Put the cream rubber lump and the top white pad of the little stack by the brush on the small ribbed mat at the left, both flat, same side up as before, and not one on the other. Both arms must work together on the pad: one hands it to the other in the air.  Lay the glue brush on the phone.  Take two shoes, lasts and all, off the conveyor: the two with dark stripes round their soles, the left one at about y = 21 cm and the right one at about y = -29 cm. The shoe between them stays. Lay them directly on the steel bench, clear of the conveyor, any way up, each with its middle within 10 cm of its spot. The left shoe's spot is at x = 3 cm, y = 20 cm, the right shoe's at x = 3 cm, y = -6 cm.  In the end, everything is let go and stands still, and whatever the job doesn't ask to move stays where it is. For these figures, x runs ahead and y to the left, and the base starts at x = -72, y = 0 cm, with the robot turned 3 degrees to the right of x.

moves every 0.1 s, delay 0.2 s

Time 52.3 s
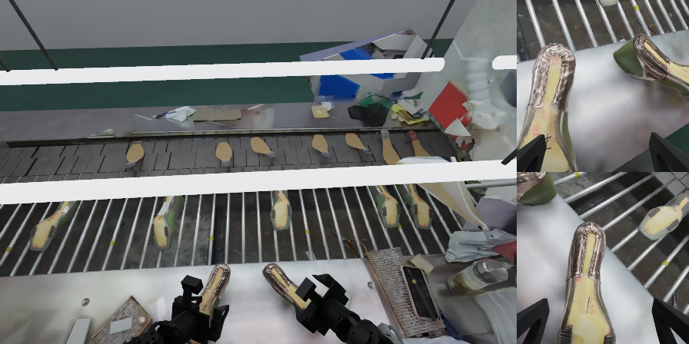C551 R531681296459568561564473572082e610636170 L472683288543570557590472467082e404621161 E500551

done
